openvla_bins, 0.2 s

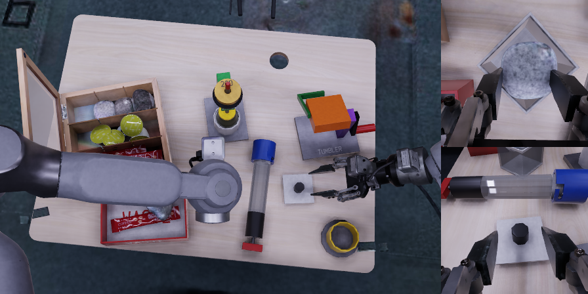R 212 83 1122, -82 19 54, -4 -96 28, 47. L -12 79 1125, 0 3 100, 100 -2 0, 44. Camera 1165, 0 -29 -96

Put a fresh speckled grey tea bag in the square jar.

128 128 128 128 128 128 132 127 129 132 128 128 128 0
